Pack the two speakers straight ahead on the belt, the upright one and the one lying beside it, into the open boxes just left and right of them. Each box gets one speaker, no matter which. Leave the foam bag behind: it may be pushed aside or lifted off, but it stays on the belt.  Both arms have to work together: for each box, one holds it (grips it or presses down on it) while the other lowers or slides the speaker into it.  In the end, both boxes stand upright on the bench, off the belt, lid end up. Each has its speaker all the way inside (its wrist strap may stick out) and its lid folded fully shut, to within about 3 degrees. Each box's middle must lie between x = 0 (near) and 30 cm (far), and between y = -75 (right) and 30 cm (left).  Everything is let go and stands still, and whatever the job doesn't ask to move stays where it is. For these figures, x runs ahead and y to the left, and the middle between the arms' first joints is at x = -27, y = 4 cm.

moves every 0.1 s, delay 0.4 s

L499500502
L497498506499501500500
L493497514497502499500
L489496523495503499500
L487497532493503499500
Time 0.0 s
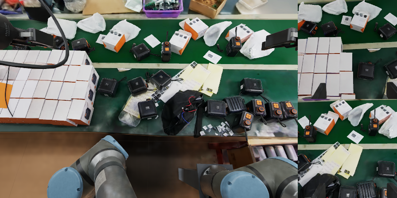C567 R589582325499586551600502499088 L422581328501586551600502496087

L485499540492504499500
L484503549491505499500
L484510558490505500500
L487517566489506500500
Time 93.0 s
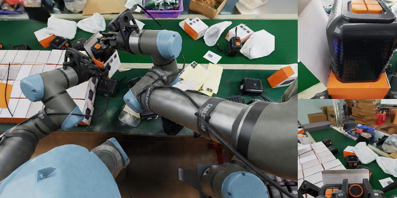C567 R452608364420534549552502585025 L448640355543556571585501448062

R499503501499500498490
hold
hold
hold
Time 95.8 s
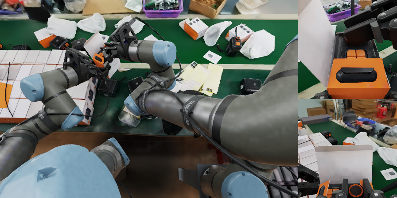C567 R451622364421538548553503585025 L448640355543556571585501448062

R500506500
R500506500
R500506500
R501506500
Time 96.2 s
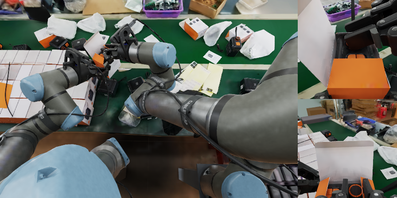C567 R451624364421538548553503585025 L448640355543556571585501448062

R501506500
R501506500
R500505500
R500506500
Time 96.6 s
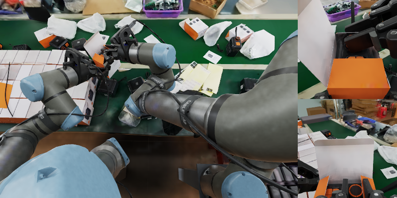C567 R451625364421538548553503585025 L448640355543556571585501448062

R501506500
R501506500
R501505500
R500504500
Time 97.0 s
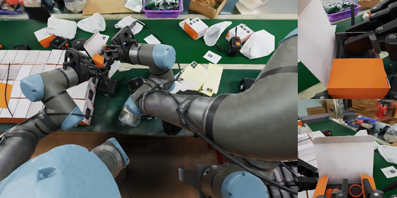C567 R451626364421538548553503585025 L448640355543556571585501448062

R500504500
R500503500
R501503500
R501503500
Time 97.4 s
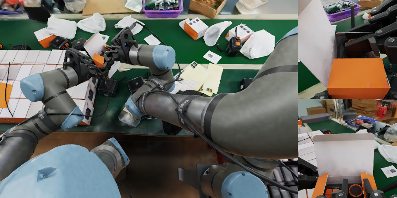C567 R451627364421538548553503585025 L448640355543556571585501448062

R501503500
R500502500
R500503500
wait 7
R501500500500500500514
R501500500500500500506
R500499500500500500506
hold
R501494500498500498500
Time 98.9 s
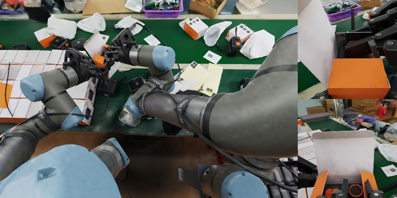C567 R451627364421538548553503585025 L448640355543556571585501448062

R501488500497500496500
R500482501496500493500
R500482501495500491500
R498483501493499488500
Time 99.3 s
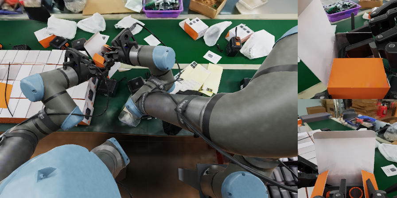C567 R451628364421539547553503585030 L448640355543556571585501448062

R497484501491499485500
R496484502489499483500
R496483501489500482500
R496484501489500482500
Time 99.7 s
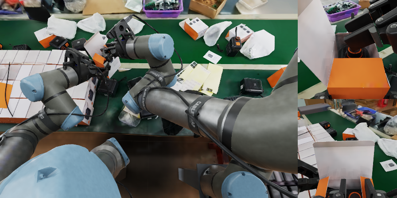C567 R451622364426551544553503585030 L448640355543556571585501448062

R496484501489500481500
R496484501489499481500
R496486501488499481500
R496487501488499482500
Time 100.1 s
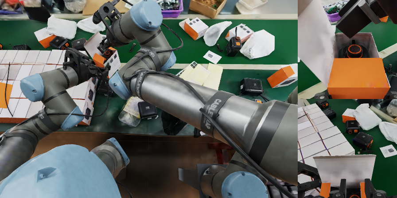C567 R449618365440572535553503585031 L448640355543556571585501448062

R496487501488500482500
R495487501489500482500
R495487501489500481500
R492491503491499484500
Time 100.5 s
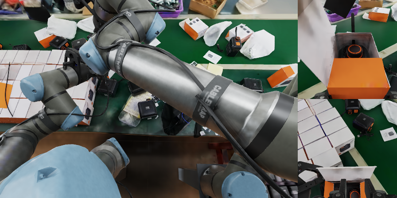C567 R448612365460589522553503585030 L448640355543556571585501448062

R489494505492499487500
R487498506494499491500
R486499506495500493500
R486501506496500493500
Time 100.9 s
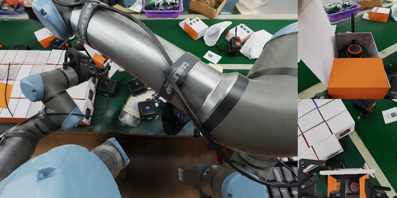C567 R446607366482598509554502584031 L448640355543556571585501448062

R486501506496500493500
R488505504497500494500
R490510502497500496500
R494514499
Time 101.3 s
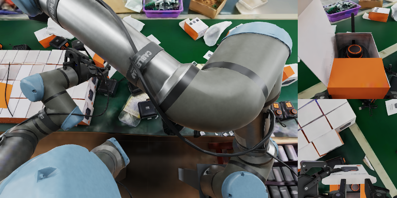C567 R441607368492600503554502584031 L448640355543556571585501448062

R497515498
R502513495
R505509494
R509505492
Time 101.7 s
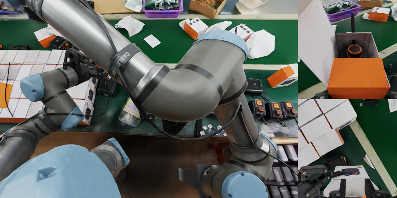C567 R438610370498600499554502584031 L448640355543556571585501448062

R511503491
R512500490
R513501490
R513501491
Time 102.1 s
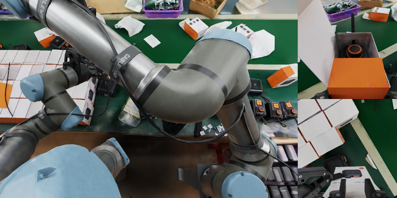C567 R439615368498600499554502584031 L448640355543556571585501448062

R513501491
R512502492
R513504492
R512506493
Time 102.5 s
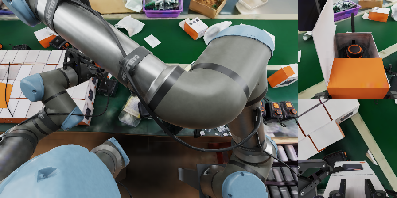C567 R444616365498600499554502584031 L448640355543556571585501448062

R512506493
R511507494
R510508494
R508510495
